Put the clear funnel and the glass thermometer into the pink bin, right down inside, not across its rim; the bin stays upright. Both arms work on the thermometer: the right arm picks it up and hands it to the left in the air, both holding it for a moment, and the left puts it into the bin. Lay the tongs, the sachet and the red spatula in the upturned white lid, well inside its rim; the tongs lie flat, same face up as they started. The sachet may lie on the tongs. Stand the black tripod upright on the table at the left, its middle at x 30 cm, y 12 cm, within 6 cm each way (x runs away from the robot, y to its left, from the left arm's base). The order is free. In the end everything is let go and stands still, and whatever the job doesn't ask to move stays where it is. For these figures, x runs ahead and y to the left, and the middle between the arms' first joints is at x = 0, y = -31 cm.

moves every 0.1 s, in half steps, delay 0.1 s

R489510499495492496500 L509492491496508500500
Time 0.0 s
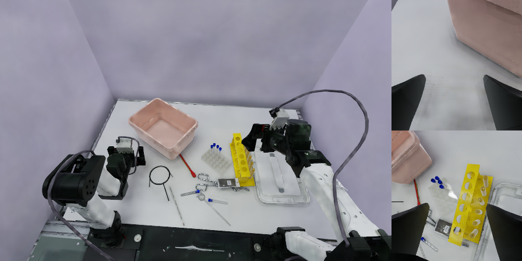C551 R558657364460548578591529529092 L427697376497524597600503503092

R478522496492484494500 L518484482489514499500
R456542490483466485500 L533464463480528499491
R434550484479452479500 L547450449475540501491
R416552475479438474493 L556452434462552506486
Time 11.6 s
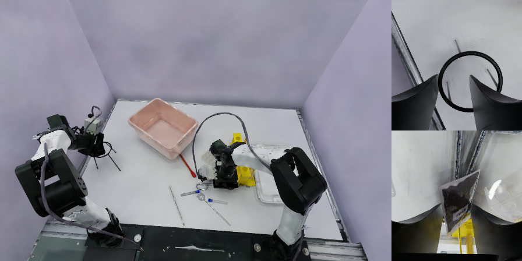C551 R540710340494600499495501600044 L396685369526578557592499460048

R495500491
R495500491
R495500491
R495500491
R495500491
R495500491
R495500491
R495500491
R495500491
R495500491
R495500491
R495500491
R494500488496500503495
R494500488496500503495
R495500487496500503491
R498502486496500503494
R501502485497502501491
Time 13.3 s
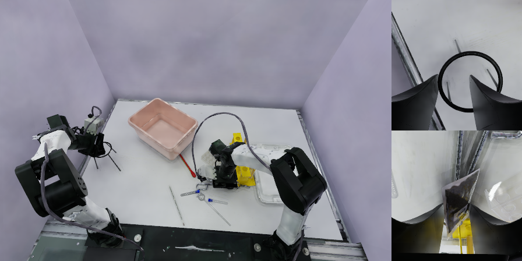C551 R539710340493600498494502600037 L396685369526578557592499460048

R503502484498502499494
R505502485
R509502486
R511502487
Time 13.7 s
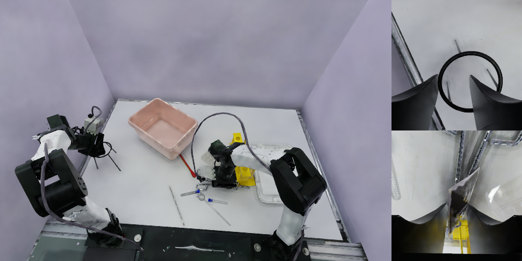C551 R538710340492600498494502600030 L396685369526578557592499461048

R511502487
R511502487
R511502487
R511502487
R511502487
R511502487
R511502487
R511502487
R511502487
R511502487
R511502487
R511502487
R502490496502502501500
R495478506505502504500
R493468510508502506500
R491458514512502508500
R492458516512502508500
R498460519515504505500
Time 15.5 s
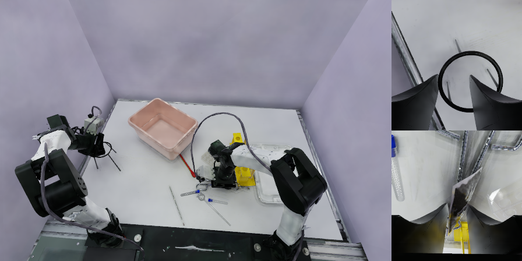C551 R537709338489599496493503600030 L396685369526578557592499461048

R506462529517508502488
R508464535518510500488
R510466540517512497473
R510466545519514498477
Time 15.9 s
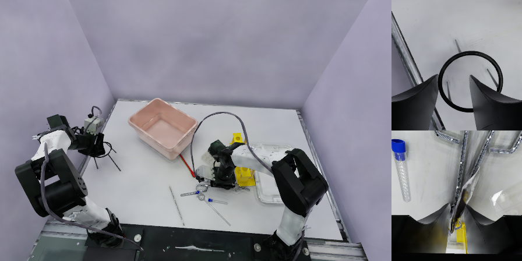C551 R536709337487599495495504600022 L396685369526578557592499461048

R510466545519512498479
R511468541517510497481
R511468541517508497482
R511468541517508497482
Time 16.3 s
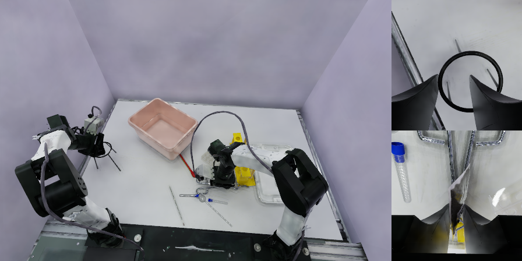C551 R536708337487599495497504600019 L396685369526578557592499461048

R511456543517508497490
R507444541517506497490
R508436535515504496490
R503428530514504498490
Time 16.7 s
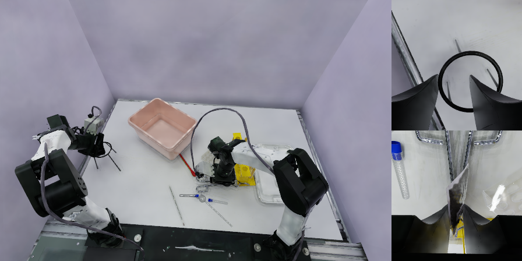C551 R536705339488599496498504600019 L396685369526578557592499461048

R504430529516504499490
R503434526516504499490
R509450518512502497490
R513466515511502496490
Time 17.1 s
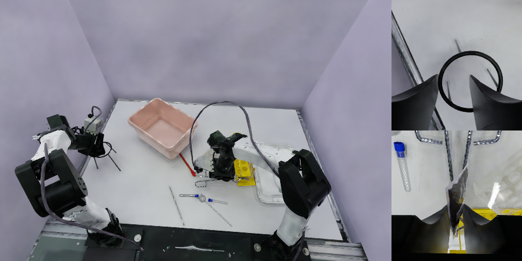C551 R534698342487599499499501600018 L395685369526578557592499461048

R513474515511502496490
R513478515511502496490
R510478516512502497490
R509478518512502497490
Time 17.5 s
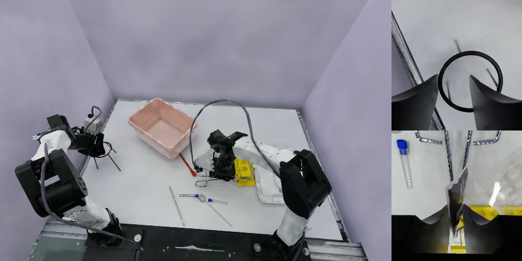C551 R535697341488599498499502600018 L395685369526578557592499461048

R507478517512502499490
R505484513509500500490
R504492511
R504498506
